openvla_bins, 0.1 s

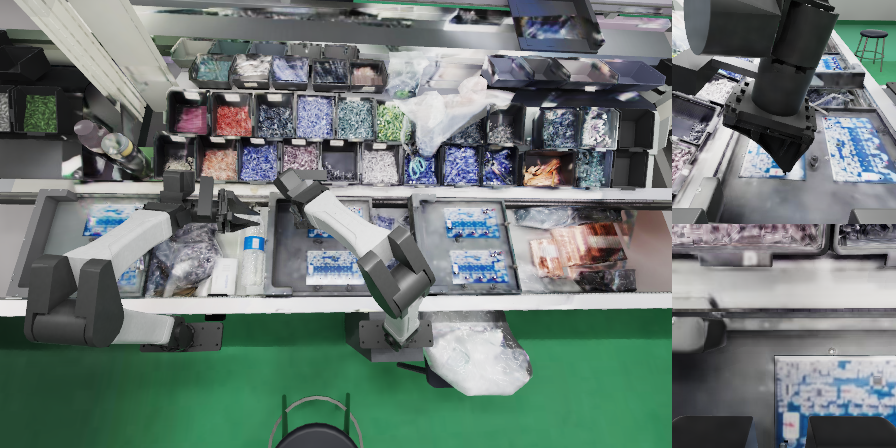R -77 8 857, -6 1 100, 100 1 6, 4. L -213 -13 787, 95 3 29, 6 95 -31, 24. Camera 956, 6 -31 -95

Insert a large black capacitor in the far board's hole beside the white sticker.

128 128 128 128 128 128 0 128 128 128 128 128 128 83
